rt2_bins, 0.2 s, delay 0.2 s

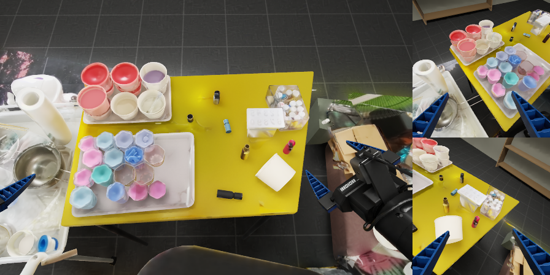R 387 -215 166, 70 48 -54, 67 -69 26, 101. L 245 417 187, 75 -31 -58, -37 -93 1, 101. Camera 137 0 716, 42 8 -91, 19 -98 0

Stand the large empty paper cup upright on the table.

0 122 140 107 117 132 141 0 128 128 128 128 128 128 0
